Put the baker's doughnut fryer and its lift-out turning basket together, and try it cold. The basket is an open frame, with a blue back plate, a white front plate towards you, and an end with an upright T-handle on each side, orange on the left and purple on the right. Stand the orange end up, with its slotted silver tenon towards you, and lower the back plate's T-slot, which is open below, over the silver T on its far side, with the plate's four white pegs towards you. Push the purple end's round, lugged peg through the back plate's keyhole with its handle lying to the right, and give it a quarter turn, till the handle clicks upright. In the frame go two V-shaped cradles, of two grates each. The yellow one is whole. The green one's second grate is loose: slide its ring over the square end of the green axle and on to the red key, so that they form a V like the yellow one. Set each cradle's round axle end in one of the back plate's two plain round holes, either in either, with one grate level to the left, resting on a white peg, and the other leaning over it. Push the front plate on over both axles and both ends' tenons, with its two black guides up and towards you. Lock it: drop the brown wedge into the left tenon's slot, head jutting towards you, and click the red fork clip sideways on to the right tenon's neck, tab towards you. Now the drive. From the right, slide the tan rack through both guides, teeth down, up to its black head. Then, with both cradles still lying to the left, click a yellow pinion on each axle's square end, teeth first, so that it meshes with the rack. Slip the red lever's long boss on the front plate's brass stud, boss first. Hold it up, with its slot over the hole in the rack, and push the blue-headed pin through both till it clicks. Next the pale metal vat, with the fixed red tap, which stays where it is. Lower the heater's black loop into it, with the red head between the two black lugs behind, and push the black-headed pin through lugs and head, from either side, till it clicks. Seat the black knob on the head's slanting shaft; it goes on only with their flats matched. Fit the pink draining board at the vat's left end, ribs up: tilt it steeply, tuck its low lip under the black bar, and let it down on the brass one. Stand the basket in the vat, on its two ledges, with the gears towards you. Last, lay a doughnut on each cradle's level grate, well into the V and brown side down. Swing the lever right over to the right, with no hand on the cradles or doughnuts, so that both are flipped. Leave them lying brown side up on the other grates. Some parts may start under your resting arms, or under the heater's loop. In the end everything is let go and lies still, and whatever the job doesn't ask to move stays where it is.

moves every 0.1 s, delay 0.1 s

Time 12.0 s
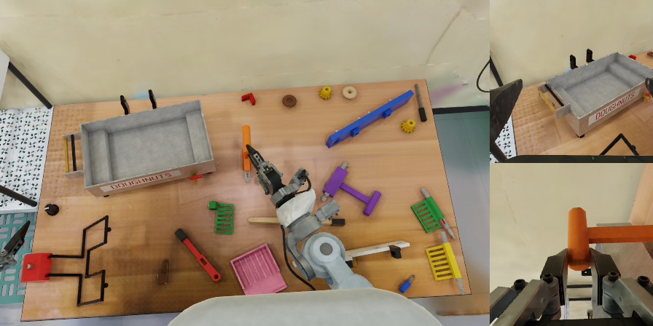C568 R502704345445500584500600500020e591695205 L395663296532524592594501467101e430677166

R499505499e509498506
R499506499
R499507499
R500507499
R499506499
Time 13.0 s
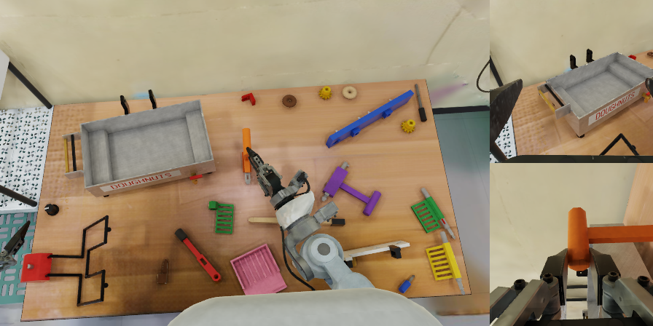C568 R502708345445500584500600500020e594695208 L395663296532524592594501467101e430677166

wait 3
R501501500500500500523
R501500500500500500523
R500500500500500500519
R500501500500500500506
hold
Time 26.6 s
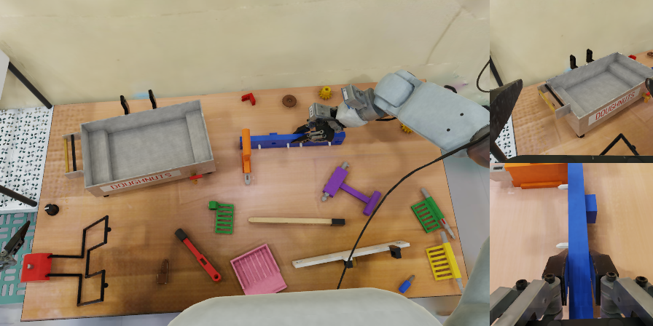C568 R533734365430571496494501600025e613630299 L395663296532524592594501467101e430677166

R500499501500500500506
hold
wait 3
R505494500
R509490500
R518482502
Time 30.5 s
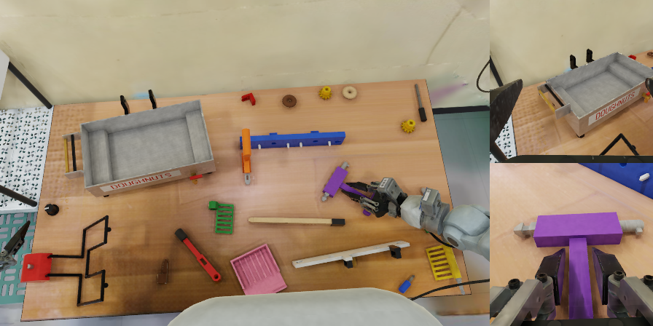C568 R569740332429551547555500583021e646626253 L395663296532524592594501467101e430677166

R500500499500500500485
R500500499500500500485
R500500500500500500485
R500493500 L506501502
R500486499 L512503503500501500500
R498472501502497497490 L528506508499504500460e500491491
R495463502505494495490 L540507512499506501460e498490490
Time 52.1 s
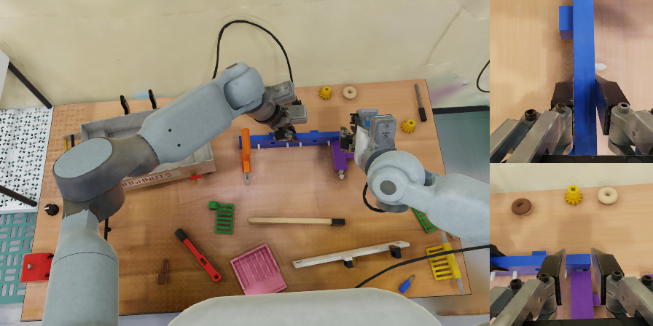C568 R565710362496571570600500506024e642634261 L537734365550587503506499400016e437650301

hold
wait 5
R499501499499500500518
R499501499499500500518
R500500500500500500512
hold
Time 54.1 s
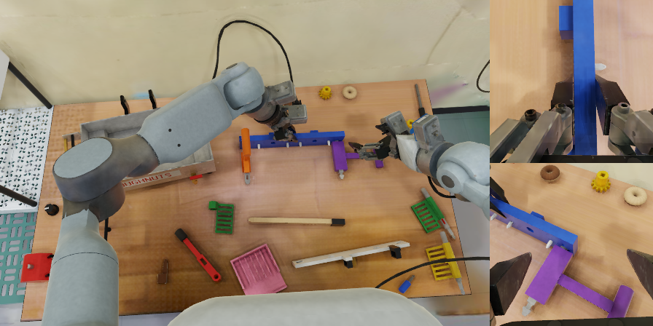C568 R577715359461573556581498559087e648623246 L537734365550587503506499400016e437650301

R537512500498469496500
R533512501499469497500
R534513502499469497500
R535515501499469496500
R535519502499472496500e480526544
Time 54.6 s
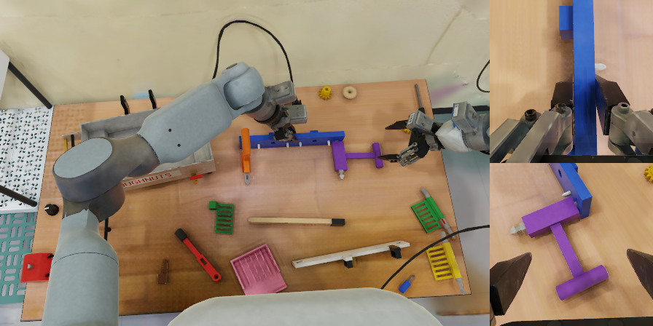C568 R590720355439576522530496595087e644627256 L537734365550587503506499400016e437650301

R534523502499475497500e475527546
R522522502499484498500
R515520503499492498500
R507511501500496499500
R503505501
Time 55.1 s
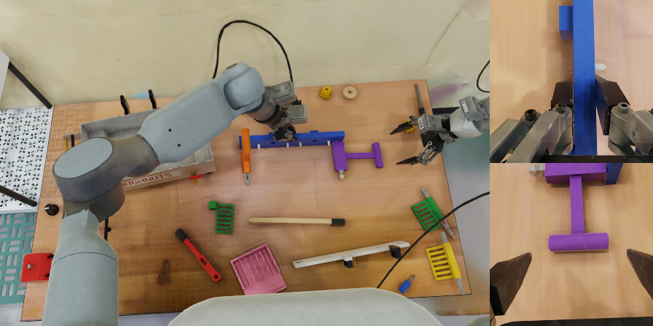C568 R600730355438579499495497600087e635637273 L537734365550587503506499400016e437650301

R502501500
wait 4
R498504500
R495508500
R490513499
R485517500500500499500
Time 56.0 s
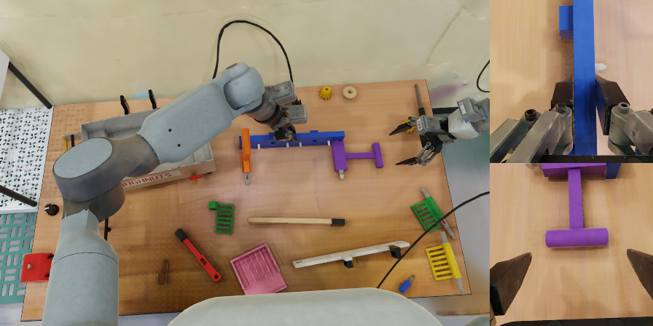C568 R600732356439579500495496600087e634638274 L537734365550587503506499400016e437650301

R485516499
R486514498
R489511499
R491509499e497499506
R494506499e498497505
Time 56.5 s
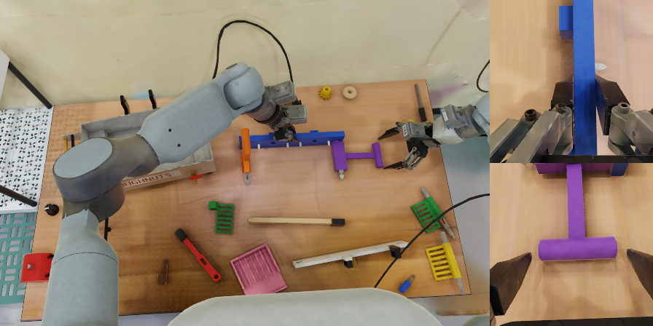C568 R595739356439580500496496600087e633640275 L537734365550587503506499400016e437650301

R496504499
R496501501500500501460
R496500501500500501460
R497500501500499500460
R498500500500499500460
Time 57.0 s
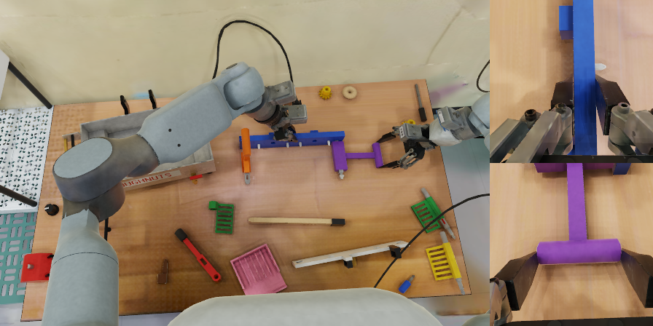C568 R594740355439580500496497600072e633639276 L537734365550587503506499400016e437650301

R498500500500500500460
R497500500500500500460
R497500500
R498500500
R498500500
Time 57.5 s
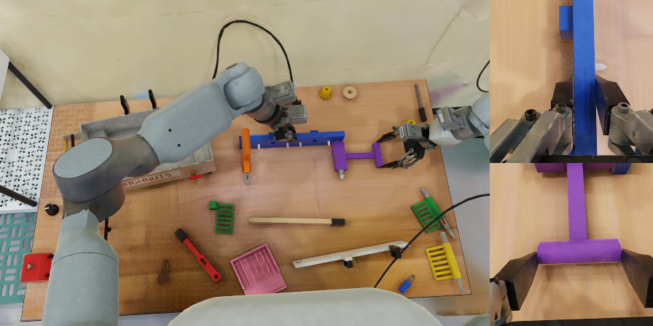C568 R594740355440580500495497600072e633639276 L537734365550587503506499400016e437650301

R498500500
R498500500
R498500500
R498500500
R498500500
R498500500
R499499500499499499490
R499497501
R500496502498499497490
R501495502497499497490
R500496504
R500498505
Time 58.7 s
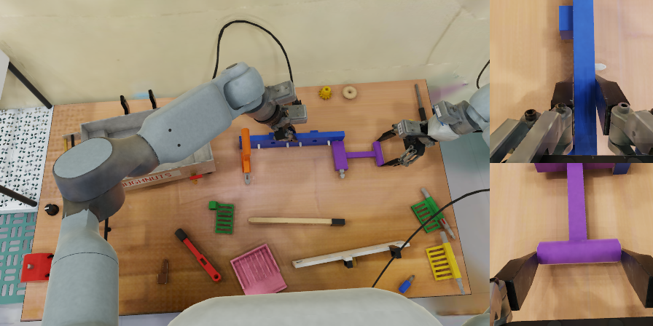C568 R594739356443582497494500600072e632638278 L537734365550587503506499400016e437650301

R500499504
R500499503
R499499502e501495501
R499499502e501495501
R500499502
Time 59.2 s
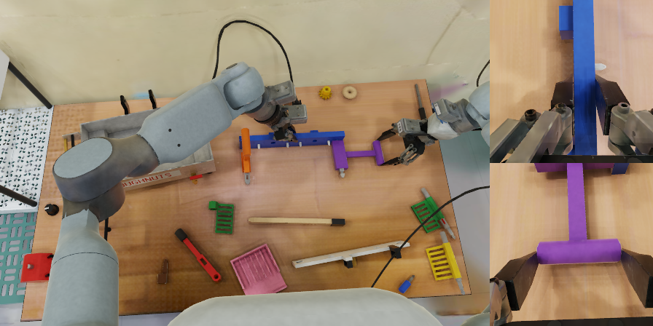C568 R594739356443582496494501600072e631637279 L537734365550587503506500400016e437650301

R500499502
R500499502
R499499502
R499499502
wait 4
R500498503501500497490
R501496505501500495490
R500490503501500491490
R500486502501501488490
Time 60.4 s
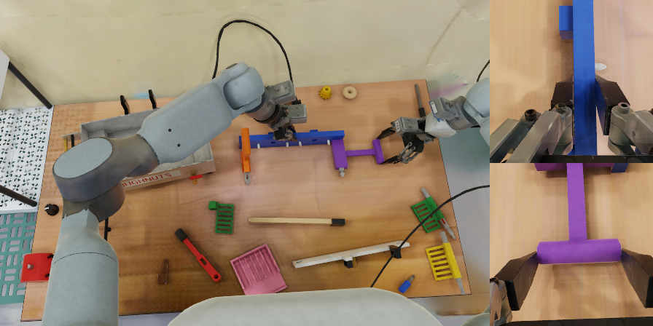C568 R594738357448585496493500600072e631635279 L537734366550587503507500400016e437650301

R499485502501500489490
R498485501501500489490
R497484501501500487490
R497484500502500487490
R496485500502500487490
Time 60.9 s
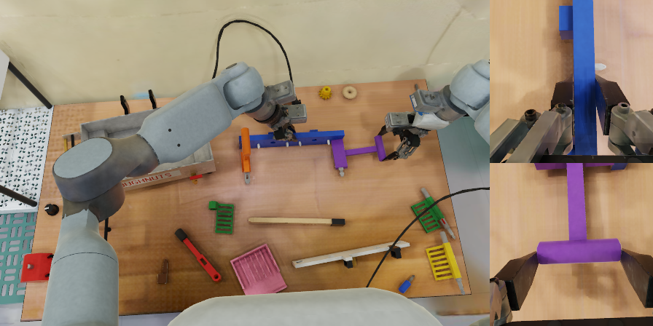C568 R593732357468595497494501600072e634628277 L537734366550587503507500400016e437650301

R495485500501500487490
R495485500501500487490
R494485500501499487490
R493485500501499487490
R493487500501500488490
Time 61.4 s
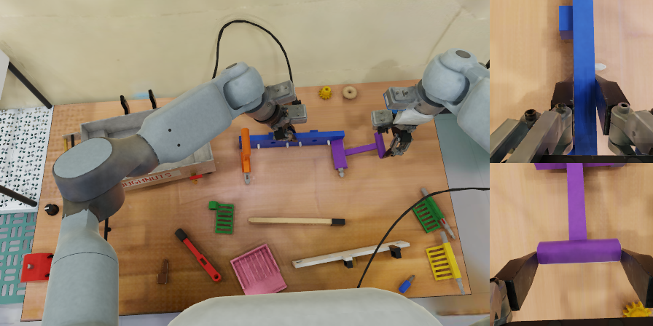C568 R591725356492600499494500600072e634623279 L537734365550587503506500400016e437650301

R494489500501500490490e493485512
R494490500501499491490e492484512
R497493500501499494490
R498497500
hold
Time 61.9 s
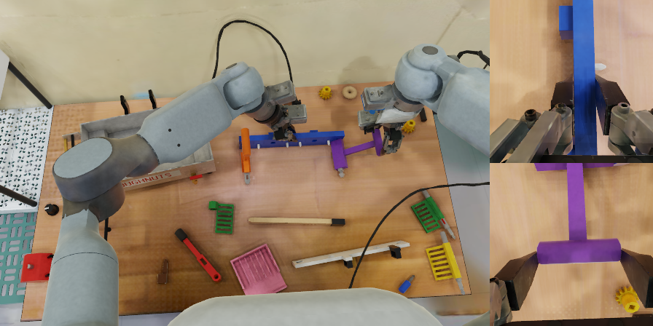C568 R589721356507600501494500600072e630618284 L537734365550587503506500400016e437650301

hold
hold
R497495500500500500506
R493491500
R489489500
R489489500
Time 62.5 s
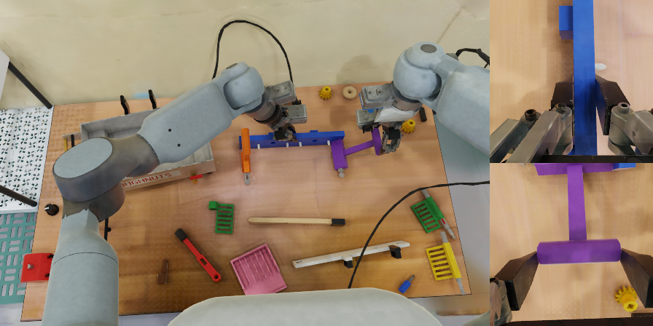C568 R587719356507600501494500600072e630617285 L537734365550587503506499400016e437650301

R490490500e497488504
R489491500e496486505
R490492500
R491493499
R490494499
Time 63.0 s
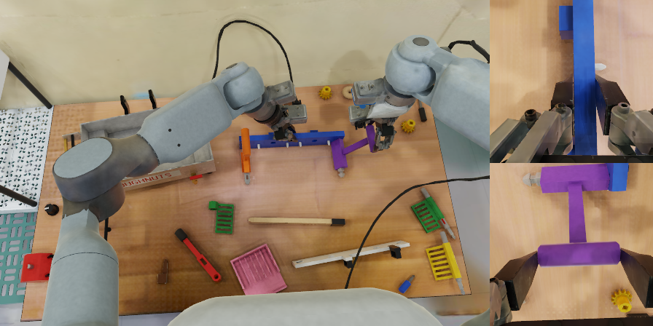C568 R582715356507600501494499600072e628612287 L537734365550587503506499400016e437650301

R488493499
R488494499e494487506
R489495499e493485506
R492496500
R492496500
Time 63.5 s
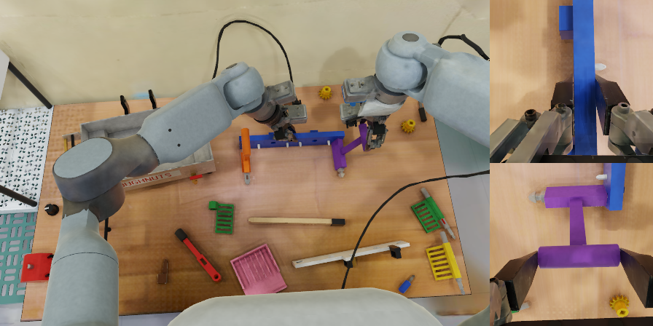C568 R576712355507600501494500600072e626608289 L537734365550587503506500400016e437650301

R493497500
R493498500
R493498500e494489504
R493498500e494486505
R496498500
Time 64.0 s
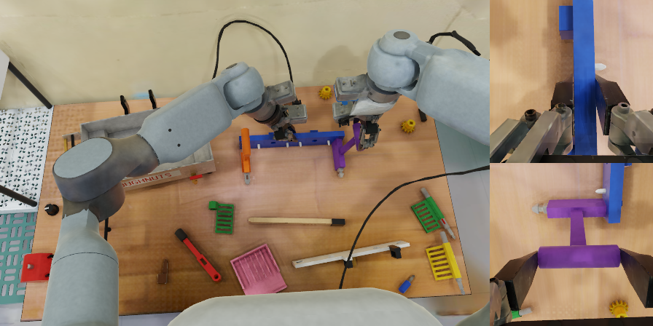C568 R572711355506600501494500600072e624606291 L537734365550587503506500400016e437650301

R496499500
R496499500
R496499500
R495499500e495489503
R494499500e493488504
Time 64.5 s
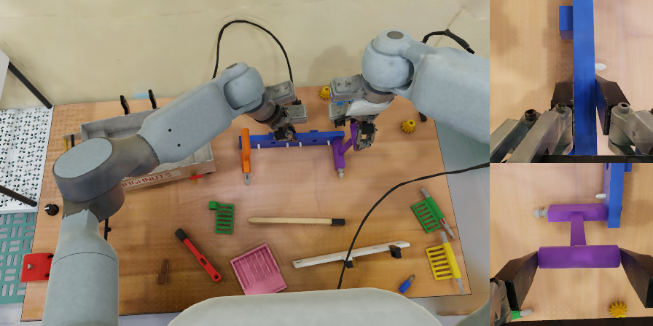C568 R569711355507600501494500600072e622604292 L537734365550587503506500400016e437650301

R498499500
R497499500
R497499500
R496499500
R496499501e494491503
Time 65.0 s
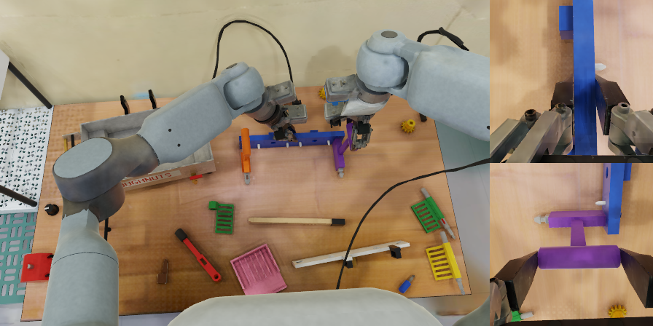C568 R567710355507600501494500600072e619601294 L537734365550587503506500400016e437650301

R495500500e493489504
R498500500
hold
hold
hold
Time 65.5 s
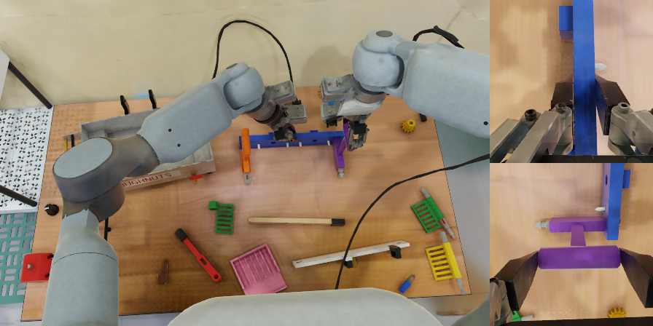C568 R565710355507600501494500600072e617598295 L537734365550587503506500400016e437650301

hold
R501500500500500500516
R500500500500500500516
R500500500500500500512
hold
hold
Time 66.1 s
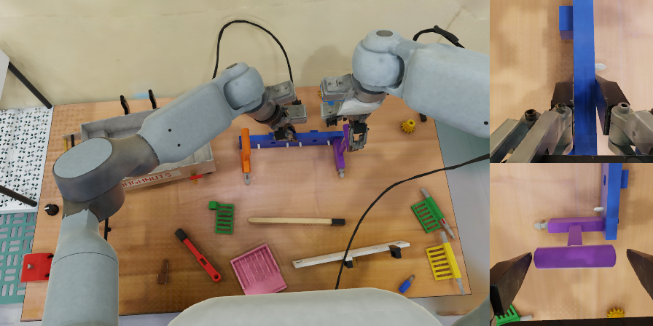C568 R565710355507600501494499600086e617597295 L537734365550587503506500400016e437650301

hold
Re493487502
Re486474504
R504500500e481469504
R506500500e480470504
R505500500e478472504
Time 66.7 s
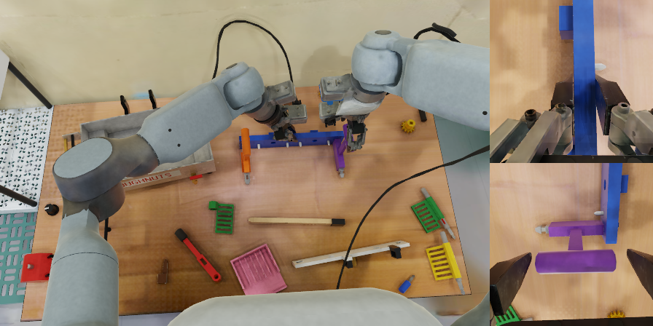C568 R564710355506600501494499600087e612589296 L537734365550587503506500400016e437650301

R505500500
R505500500
R502501499
hold
hold
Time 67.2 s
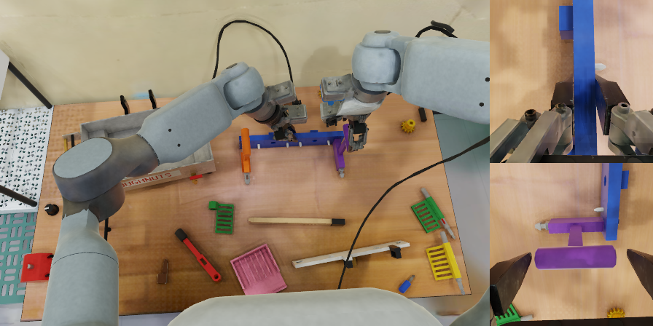C568 R565710355507600501494499600087e607582296 L537734365550587503506500400016e437650301

R501494500
R500487500
R498475500
R498468499e492474490
R481481491498500509460e500483490
R465497481497500516460
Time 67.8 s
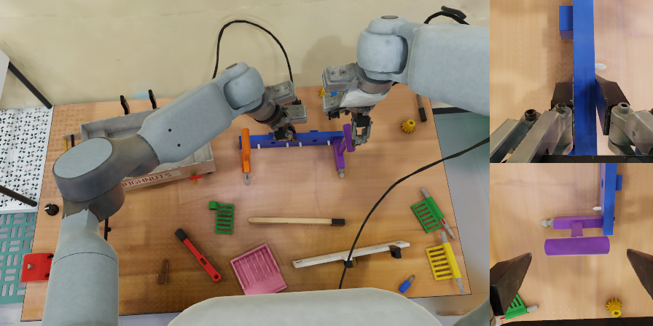C568 R563701354504600500494500600082e608578293 L537734365550587503506500400016e437650301

R459504465494502523461
R454501455492503528480
R461495448492503527491
R467490442492501525500
R477482439492502524500
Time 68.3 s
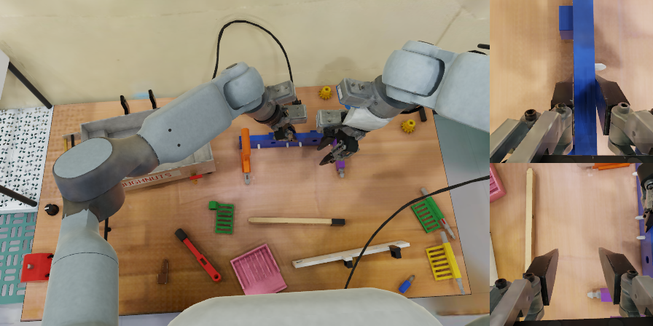C568 R543699334462592489496510599038e624585282 L537734365550587503506500400016e437650301

R486476438492504524500
R510477444492506518500
R529480448491508513500
R545495465488512510500
R553509476485515509500
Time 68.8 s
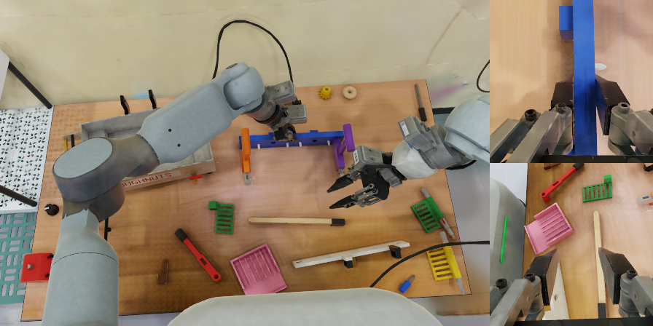C568 R548689306433572482501526597038e645602251 L537734365550587503506500400016e437650301

R559522484486515501500
R558527487487513496500
R553526487490518501500
R553528486493525506500
R545526485499527505500
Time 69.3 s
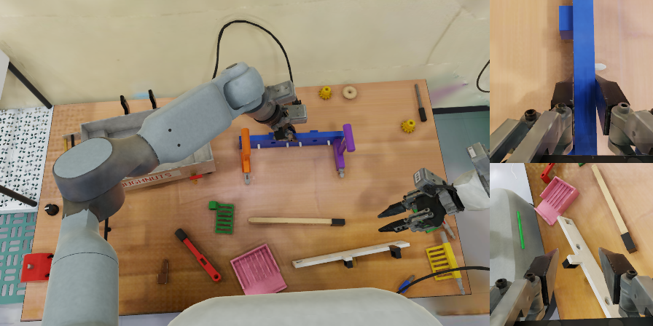C568 R577701296426566486525546585038e648625222 L537734365550587503506500400016e437650301

R542523486504527500500e472527423
R533516487509529499500e464513420
R528514487511530497500
R523511486510530499500
R522509487509531501500
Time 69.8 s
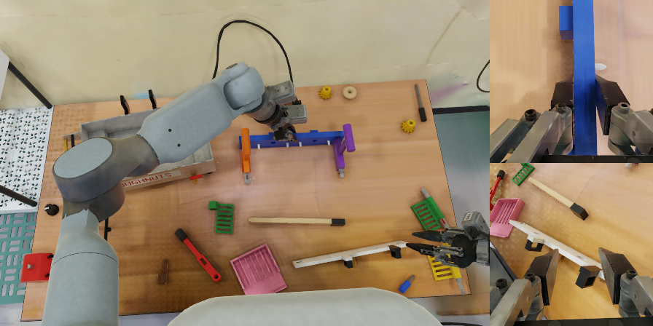C568 R596712291431564533566537566038e630641181 L537734365550587503506500400016e437650301

R528512484507532499500e435504443
R533514480506532497500e434499452
R541515472502527495500
R546516467499523495500
R547510469497515492500
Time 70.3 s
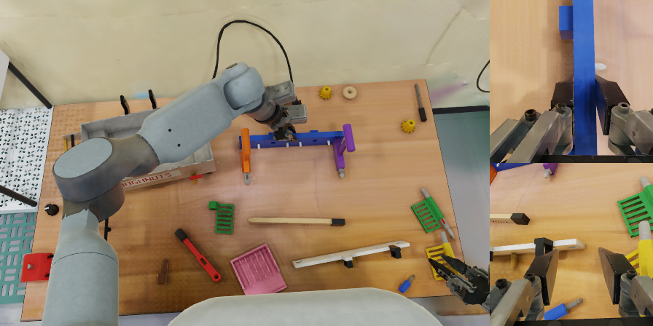C568 R613719281462561569592529526038e601644156 L537734365550587503506500400016e437650301

R543507469494508491500
R531501479495503492500e504481496
R521500486496500494500e507483498
R509500493498499498500
R504500497
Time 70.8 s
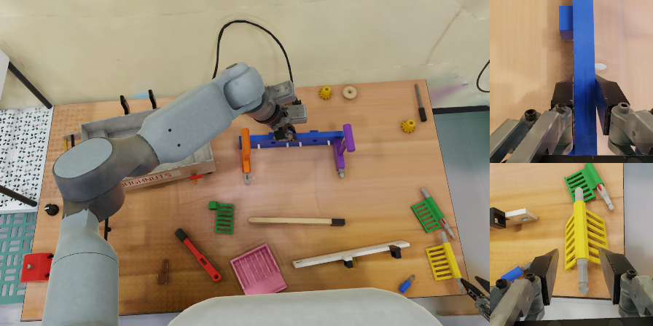C568 R629721271477569568597518515038e597638151 L537734365550587503506500400016e437650301

R501501498
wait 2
R500504503
R499507506
R497512512
R495517515
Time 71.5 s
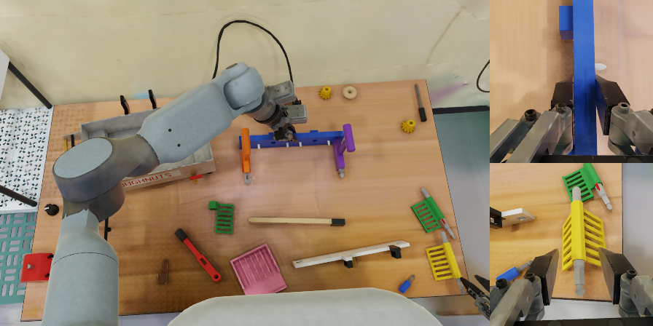C568 R629723273477569568597518515038e598639152 L537734365550587503506500400016e437650301

R495516514
R496513512
R498511509
R498509507
R499506504
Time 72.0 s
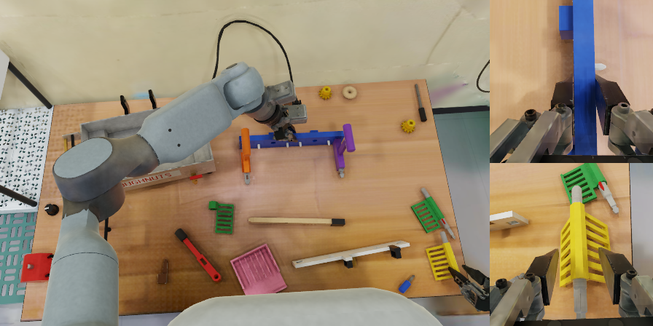C568 R627729279477569568597518515038e601644155 L537734365550587503506500400016e437650301

R499504503
R500502501499501499462
R500502500499501499462
R499500500500500500474
R500501499500500500485
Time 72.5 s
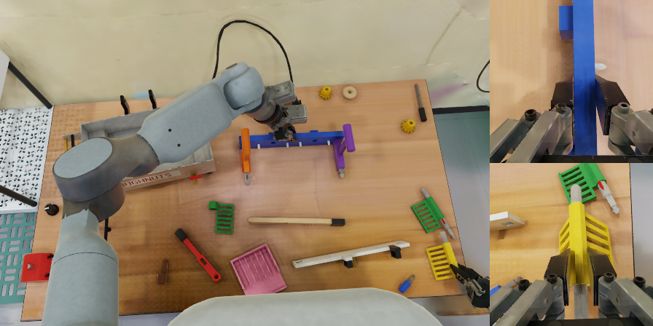C568 R627731280478570568597517514016e601646156 L537734365550587503506500400016e437650301

R500501499500500500485
R500501499500500500485
L500500500500500500523
L500500500500500500523
L500500500500500500519
L499500500500500500505
hold
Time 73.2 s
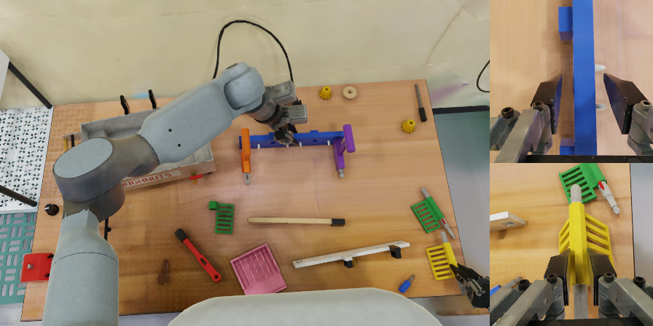C568 R627731280478570568597517514016e601645156 L538734365550587503506500400037e437650301

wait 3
R500493499 L495494501
R500486499 L492488501
R495473505500497499490 L487477502
R490464510500493498490 L484468501
R476462521498482496490 L487458500499494495482
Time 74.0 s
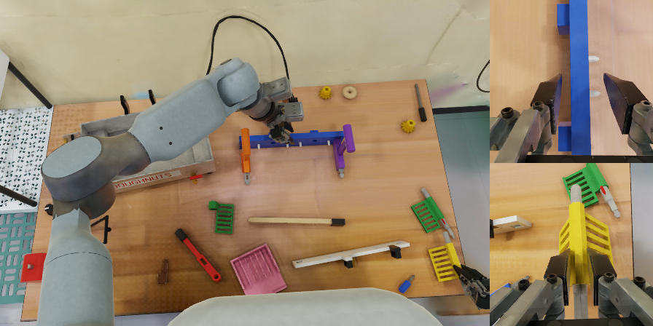C568 R626725280477571567597517516016e603642157 L533728364550587502506499400037e432648300

R464465528494473495490 L492451498497489490482
R457470533491469494490e574462544 L495450495494483484488
R457476532490468494490e576459560 L497452492491478479500e453499477
R451480533490474498490 L496458489490476478500
R447479537492481502490 L494462488491476479500
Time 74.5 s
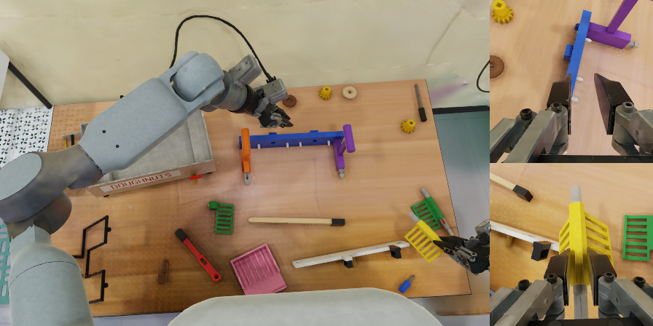C568 R607711293457581540581515556016e630628176 L530704363569571512533483407020e414648290

R444479540495490508490 L496466484491477479500
R444481542496497512490e531487562 L499468482491477478500e471526457
R447486540493500513490e527480567 L498468481491477478500e473519458
R447489538491499514490 L496470478491477479500
R462492528488501520490 L497473473491477479500
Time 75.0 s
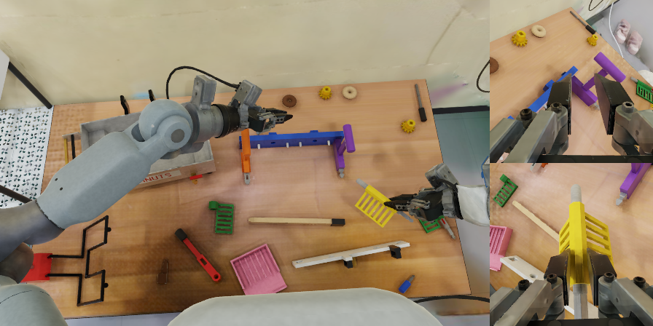C568 R578702312438575524569538562016e647622208 L526687358581544538557451434020e398659269

R478495518487502525490 L498475469490478478500
R492500513490508528490 L499481462490478478500
R496502510494512529490 L499486458490477478500
R497504505496515528490 L506506457491480480500
R495503504497516527490 L512521461492482482500
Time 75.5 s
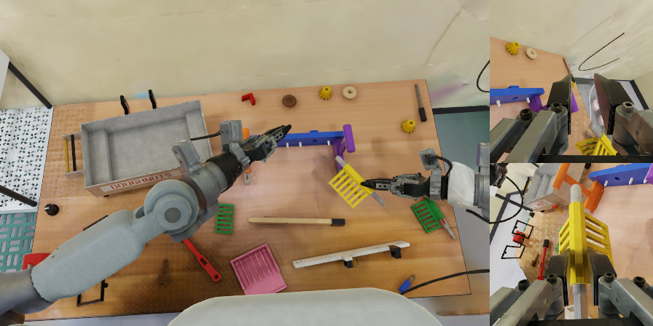C568 R567697321411539524546576546016e650616230 L524677344570520568552421469020e394671247

R488502507500522516490 L514528475493489488500
R483503512501528505490 L512523489495495493500e520523482
R472491513499528510490 L503512502498497498500e512512491
R467489512496525516490 L500506502
R469494509495521522490 L499501503
